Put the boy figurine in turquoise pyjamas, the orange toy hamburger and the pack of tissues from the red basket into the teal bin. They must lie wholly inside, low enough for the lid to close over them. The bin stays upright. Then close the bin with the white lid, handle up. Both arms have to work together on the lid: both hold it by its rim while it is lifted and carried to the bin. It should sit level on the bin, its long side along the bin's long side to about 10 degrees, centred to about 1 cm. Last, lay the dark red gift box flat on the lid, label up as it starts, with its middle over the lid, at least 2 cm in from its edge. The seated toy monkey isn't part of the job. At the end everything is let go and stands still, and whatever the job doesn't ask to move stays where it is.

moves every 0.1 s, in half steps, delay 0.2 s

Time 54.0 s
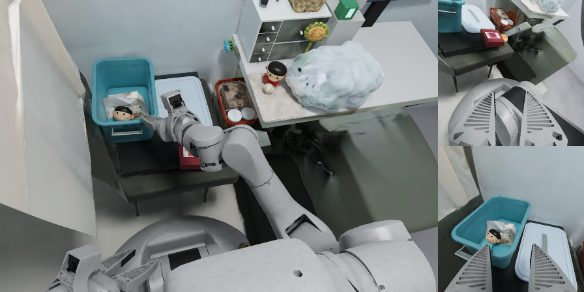C562 R482701382458566563583500556082e572670277 L481698273557568547582459460061e408584175

R565508490500460492500e655438562
R562500499496462491496
R559496503490464491500
R561494503486466490500
R567492505482468491500
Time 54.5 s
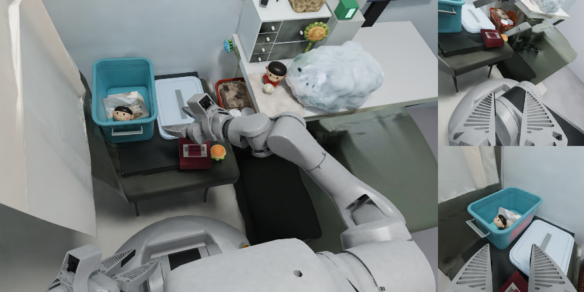C562 R495703377443570542558499581078e603658290 L481698273557568547582459460061e408584175

R573500498478472488500
R581500506479478484500
R553496509488488489500
R548506514490494489500
R552532497486492484500e502466532
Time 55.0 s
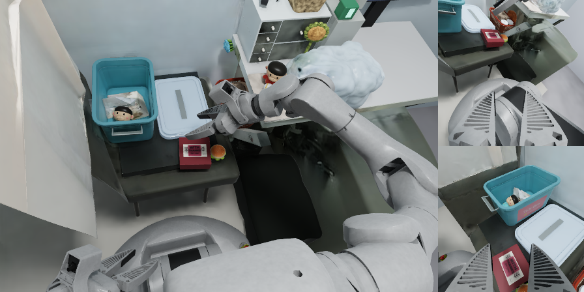C562 R510704375443580516539510591078e614642303 L481698273557568547582459460061e408584175

R557534502486492484500
R555528512496482484495
R552536507504472483495
R529518509505480489500
R527516507506480491500
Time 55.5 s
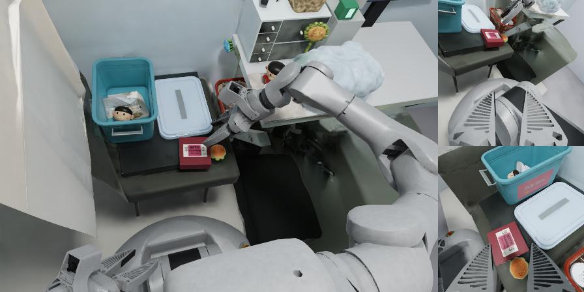C562 R523716372455589501527512595073e614636309 L481698273557568547582459460061e408584175

R533526500509476488500
R529520499507482489500
R522516502506484491500
R521518499506482491500
R519518499504484491500
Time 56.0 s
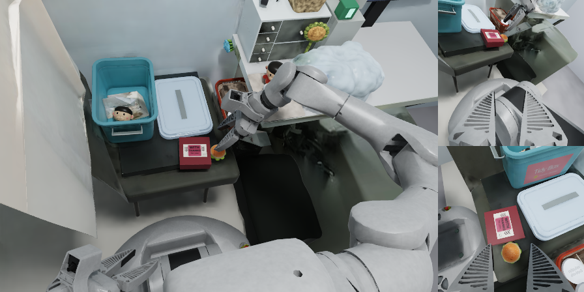C562 R530722372463593500512505599073e615633310 L481698273557568547582459460061e408584175

R516512502504488493500
R510508501503492495500
R509506498503494497500
R509506496501494496500
R509508498501492496500
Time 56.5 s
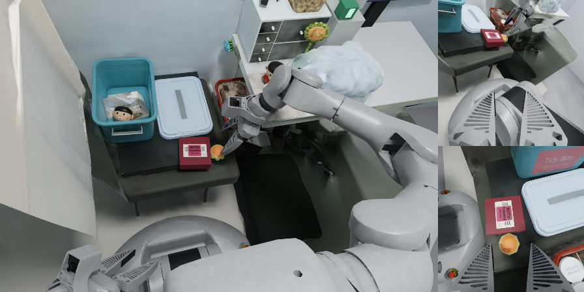C562 R534725372469595500503501600073e615633310 L481698273557568547582459460061e408584175

R506506500501494496500
R506506500501494496500
R507506498501494496500
R504502499
hold
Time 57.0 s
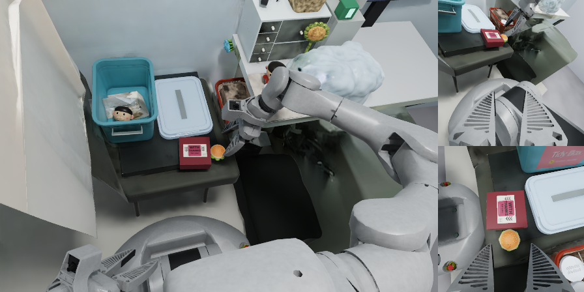C562 R536727371472596500498500600073e615633310 L481698273557568547582459460061e408584175

hold
hold
hold
hold
hold
R495516497506502500500
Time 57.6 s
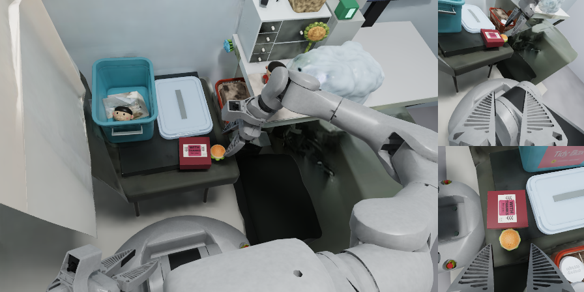C562 R536727371473596500497500600073e615633310 L481698273557568547582459460061e408584175

R487530493513504499500
R486542484508504500500
R486542484504502501500
R486528488
R489524493
R491524496
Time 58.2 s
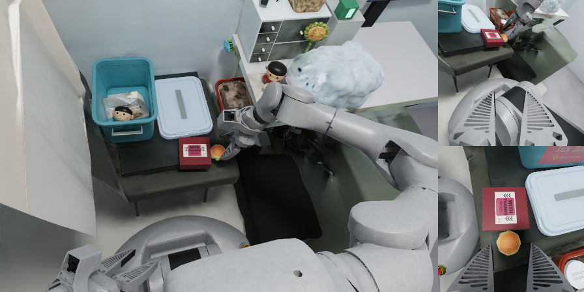C562 R533735371473596507499492600073e615636308 L481698273557568547582459460061e408584175

R491524496
R493516494
R495514497
R497516497
R495516497
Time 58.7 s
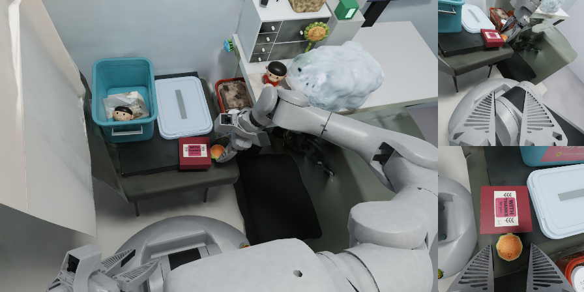C562 R532738371473596507499492600073e614638308 L481698273557568547582459460061e408584175

R495516495
R495514495
R495514495
R497512497
R499508496502500500495
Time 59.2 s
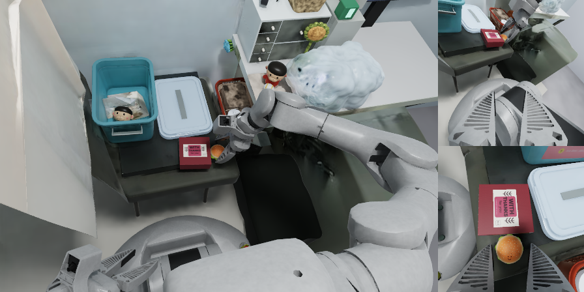C562 R531741371473596507499492600073e613639307 L481698273557568547582459460061e408584175

R499506496502500500495
R500504494500500500490
R499500498500500500490
R499500498500500500490
R499500498500500500490
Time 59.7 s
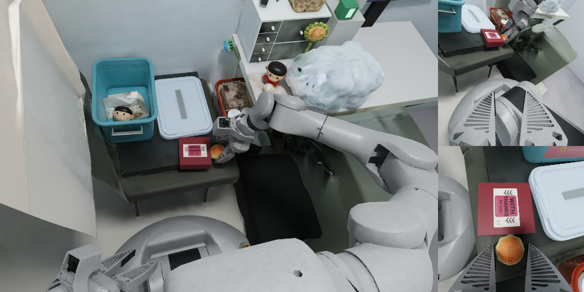C562 R531742371473596508499491600059e613639307 L481698273557568547582459460061e408584175

R500500500500500500490
R500500502500500500490
R500500502500500500490
R500500502500500500490
R500500502500500500495
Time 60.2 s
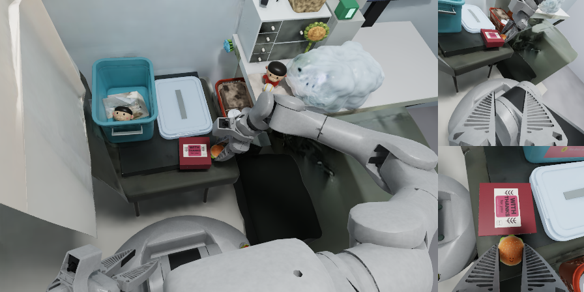C562 R531742370473596508499492600046e613640307 L481698273557568547582459460061e408584175

R500500500500500500495
R500500500500500500495
R500500500500500500505
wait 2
R500476500
R500454498498502500500
R509426490486508498500
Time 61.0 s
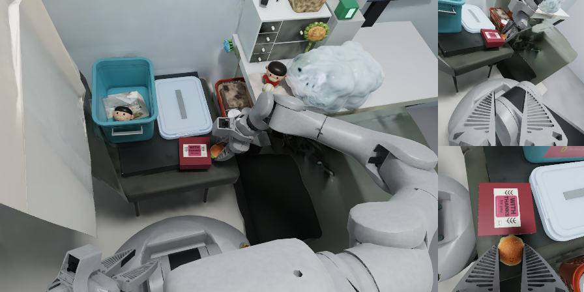C562 R531741370473596507499492600046e613638308 L481698273557568547582459460061e408584175

R515412475472514497500
R507398481471520499500
R497392487473524499500
R468396494480520505500
R441396506488518514500
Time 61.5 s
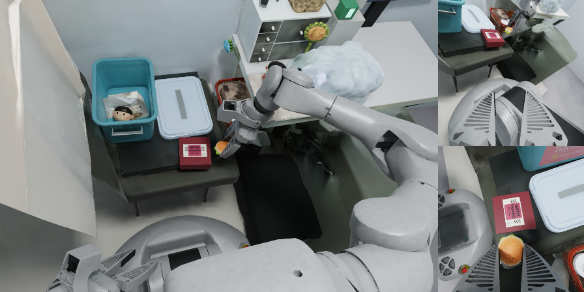C562 R534721364475596491512512599046e612633314 L481698273557568547582459460061e408584175

R434410508496510517500
R438424507500502516500
R462458503501498511500
R484484500e502486507
R493496496e505488503
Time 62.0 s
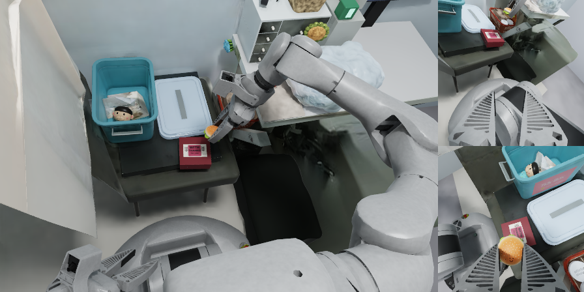C562 R521701367463593490517518597046e608629319 L481698273557568547582459460061e408584175

R500496502
hold
hold
hold
hold
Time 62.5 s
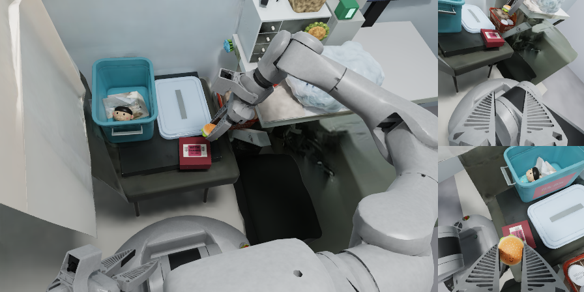C562 R521701366463592489517518597046e608627320 L481698273557568547582459460061e408584175

hold
hold
R479498511504498501500
R457496524508494502500
R438496534512492503500
R432494538514492503500
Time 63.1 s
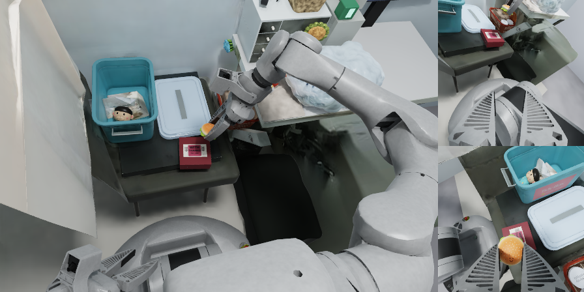C562 R518701367462592490516517597046e607628321 L481698273557568547582459460061e408584175

R429494538514492503500
R455494524510494501500e472492520
R455494524510494501500e472490520
R444490535512494503500
R430492538514494503500
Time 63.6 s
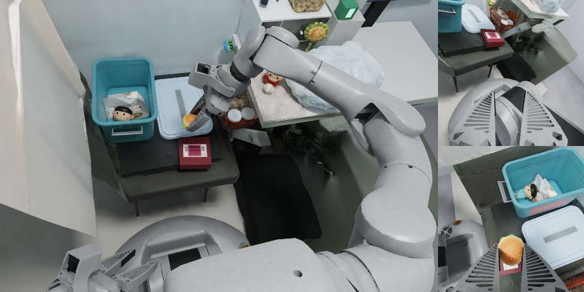C562 R505700374461592496510508599046e597628326 L481698273557568547582459460061e408584175

R454496526510496501500
R452496525510494501500
R444496535515494500500
R430496538516494500500
R450496525510496501500
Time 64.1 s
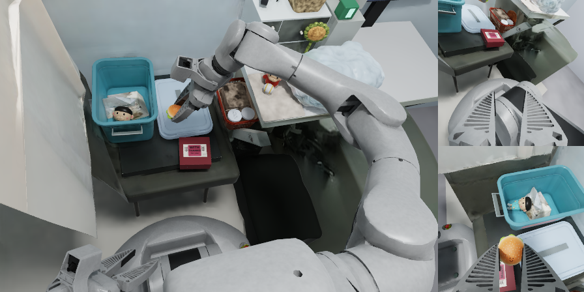C562 R490699383460592504505498600046e588628330 L481698273557568547582459460061e408584175

R452498525511496499500
R445502538515496498500
R430500540519496499500
R452498525513498499500
R455506524513498499500
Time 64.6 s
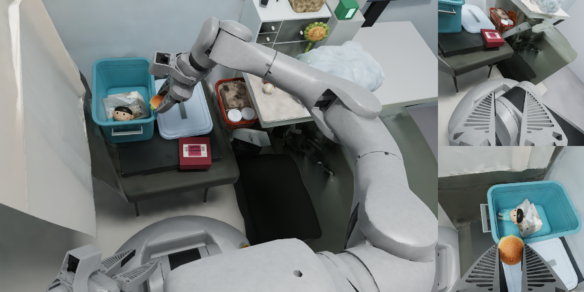C562 R477700391461591513502487599046e576628332 L481698273557568547582459460061e408584175

R450514541517498496500
R438518542518496494500
R456508526511498497500
R464518528514500495500
R468536544519502490500
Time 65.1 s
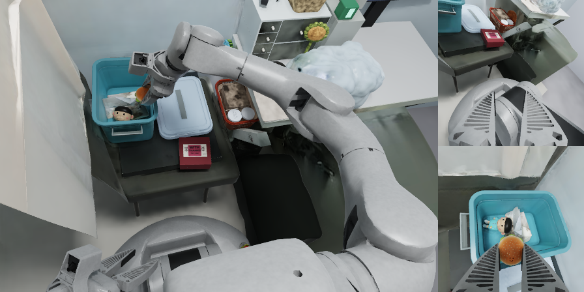C562 R466703398463590522500476597046e564629331 L481698273557568547582459460061e408584175

R460546543521500489500
R471528524514500495500
R483536518512500493500
R494554533518502488500
R490562532518502488500
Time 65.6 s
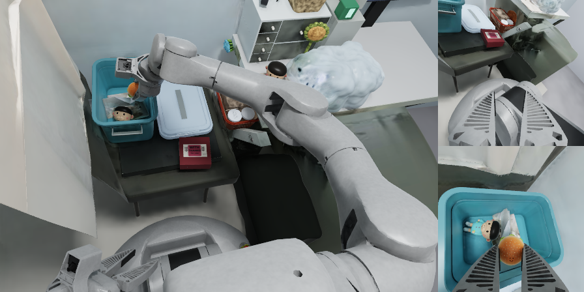C562 R460710408470588536500462592045e553631328 L481698273557568547582459460061e408584175

R489544518510502492500
R493538511508500494500
R497536512510500494500
R500538508508500494500
R499532504505500495500
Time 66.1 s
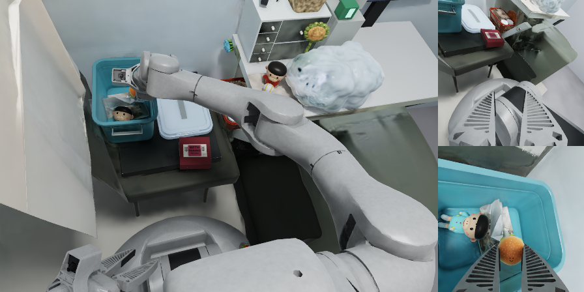C562 R459721415477585547499452588045e544634324 L481698273557568547582459460061e408584175

R498518501
R499516498
R500518500
R500520500
R499516498
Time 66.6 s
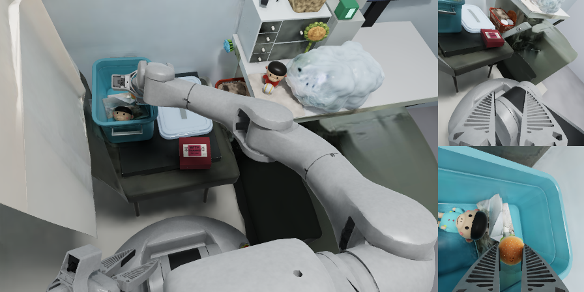C562 R459725416479585548498450587045e540636321 L481698273557568547582459460061e408584175

R499514498
R499514498
R499516498
R499514498
R499510498
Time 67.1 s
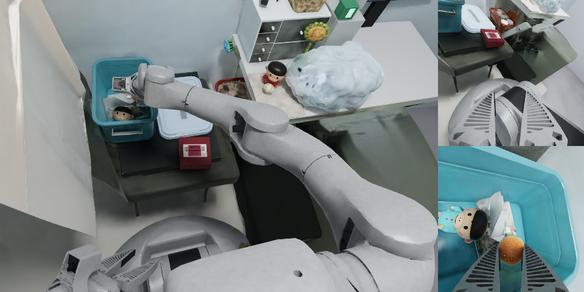C562 R459728416479585548498450587045e538636319 L481698273557568547582459460061e408584175

R500506498
R500504498
R500504498
hold
hold
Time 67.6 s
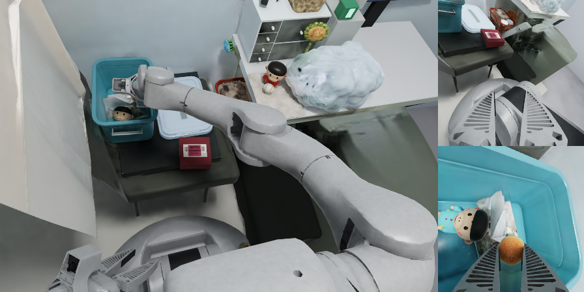C562 R459729416479585548498450587045e537636319 L481698273557568547582459460061e408584175

hold
hold
hold
R498500500502500500516
R500500500502500500516
R504502499500500500511
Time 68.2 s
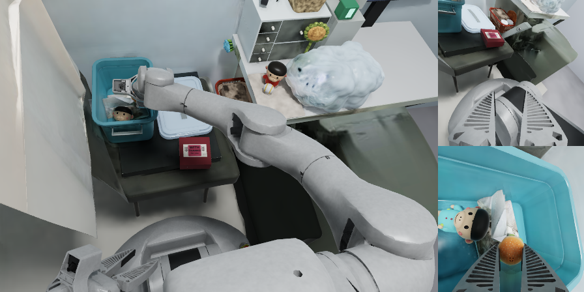C562 R458729416478584549497449586050e537637319 L481698273557568547582459460061e408584175

R504500501
hold
hold
hold
R506482491
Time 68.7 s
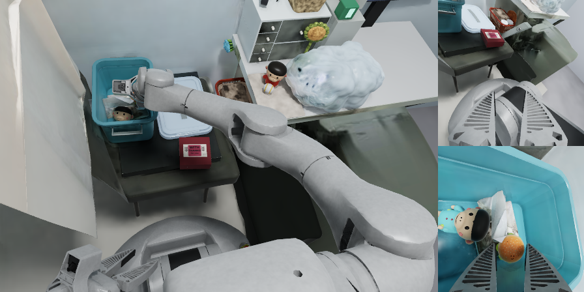C562 R459730416478584549497449586060e539637319 L481698273557568547582459460061e408584175

R511466482
R520444472
R522426464
R524412461
R525410459
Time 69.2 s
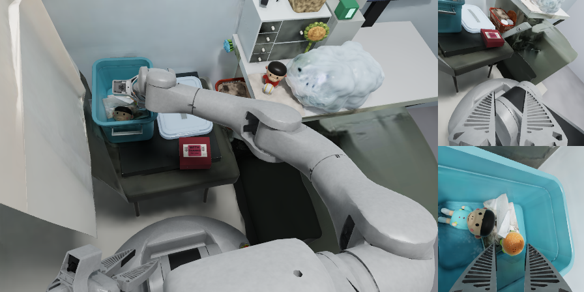C562 R462720410479584549497449586060e548637323 L481698273557568547582459460061e408584175

R524410461
R524410461
R514442479
R503476495
R499494498
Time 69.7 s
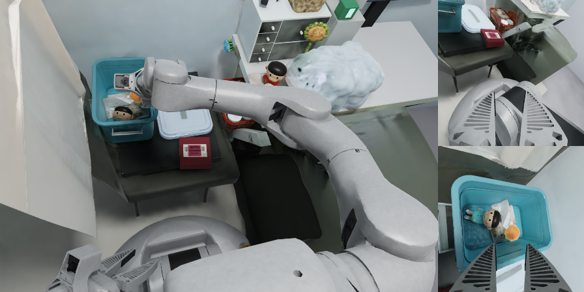C562 R467702400479584549497449586060e558633329 L481698273557568547582459460061e408584175

R499496498
R498496500
R498496500
R498496500
hold
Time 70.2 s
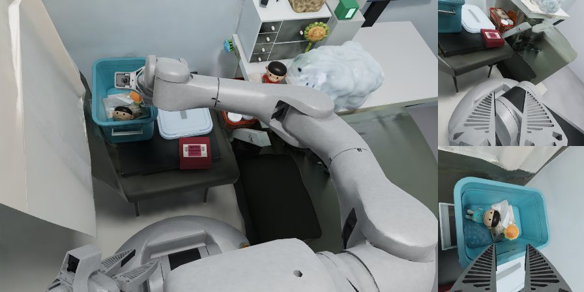C562 R468701400479584549497449586060e560632330 L481698273557568547582459460061e408584175

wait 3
R506500493493502504500
R514500487485502509500
R527504476478502515500
R538508466472504520500
R552512459481504526507
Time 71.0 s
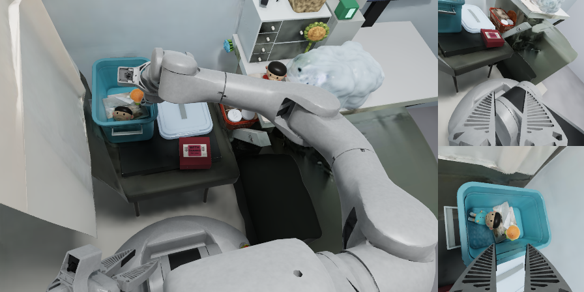C562 R469699398473587542501457590060e565633329 L481698273557568547582459460061e408584175

R560518449491502529507
R550530457496502517500
R547532460507506512509
R541518461520512518509
R543530453523516516510
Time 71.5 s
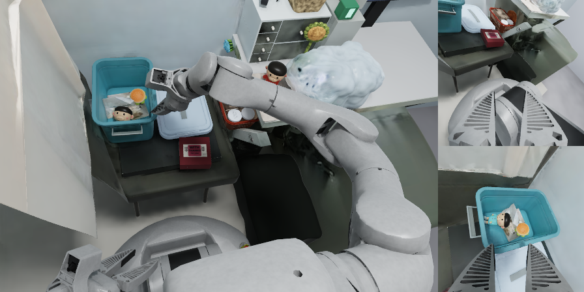C562 R478698391456581539513462592070e585644319 L481698273557568547582459460061e408584175

R537538454524520512506e549572391
R527530459522524512507
R524526461517526513505
R524522463515530514507
R522520462511532513505
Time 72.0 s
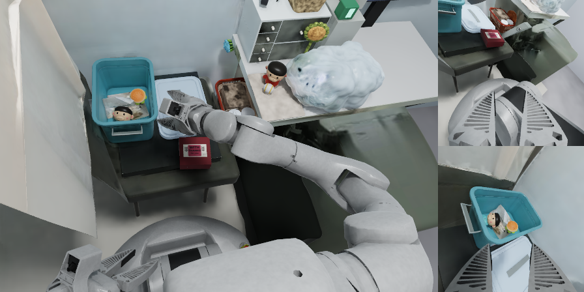C562 R486699386456563565535446576082e594660296 L481698273557568547582459460061e408584175

R522520460507532514507
R523514465505534514505
R525514465500536515508
R525514467496536516506
R530518471494536515509
